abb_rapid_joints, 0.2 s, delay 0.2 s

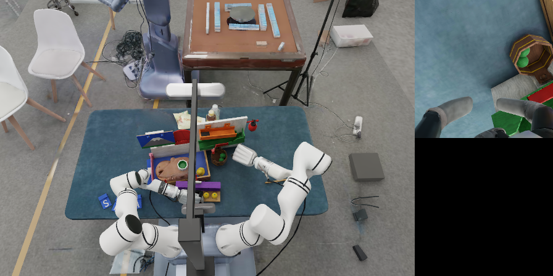R joints 61 -57 -24 -103 -86 69 -39, 392 -213 196, 34 -5 -94, 43 90 11, 26, tips 2 97 122, -13 120 150, -15 79 83, -30 81 74, -49 81 77. L joints -63 -110 23 -37 131 80 40, 268 14 30, 38 -32 -87, -64 -77 1, 31, tips 4 92 123, 27 120 145, 27 71 84, 38 80 72, 51 86 60. Camera -151 -24 1290, 52 -2 -85, -4 -100 0
T_ROB_R: MoveAbsJ [60.9,-56.7,-24.0,-103.4,-86.4,69.0,-38.6], vmax, fine, tool0;
T_ROB_R: g_MoveTo 25.7;
T_ROB_R: Set_thumb [1.9,96.6,122.4];
T_ROB_R: Set_index [-12.5,120.2,150.4];
T_ROB_R: Set_middle [-14.5,78.8,83.1];
T_ROB_R: Set_ring [-30.3,81.0,73.9];
T_ROB_R: Set_little [-49.2,80.9,76.7];
T_ROB_L: MoveAbsJ [-63.4,-109.7,23.2,-37.1,131.2,79.9,40.1], vmax, fine, tool0;
T_ROB_L: g_MoveTo 30.7;
T_ROB_L: Set_thumb [4.3,91.7,123.0];
T_ROB_L: Set_index [26.6,120.2,145.3];
T_ROB_L: Set_middle [27.4,71.3,84.3];
T_ROB_L: Set_ring [38.0,79.5,71.9];
T_ROB_L: Set_little [51.2,85.9,59.6];

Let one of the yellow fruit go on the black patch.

T_ROB_R: MoveAbsJ [55.8,-52.3,-27.4,-100.8,-89.9,72.4,-25.7], vmax, fine, tool0;
T_ROB_R: g_MoveTo 26.0;
T_ROB_R: Set_thumb [2.0,96.8,122.0];
T_ROB_R: Set_index [-12.5,119.9,150.3];
T_ROB_R: Set_ring [-30.3,80.9,74.1];
T_ROB_R: Set_little [-49.3,80.9,76.9];
T_ROB_L: g_MoveTo 0.0;
T_ROB_L: Set_thumb [4.4,91.6,123.0];
T_ROB_L: Set_middle [27.3,71.3,84.2];
T_ROB_L: Set_ring [38.0,79.5,72.0];
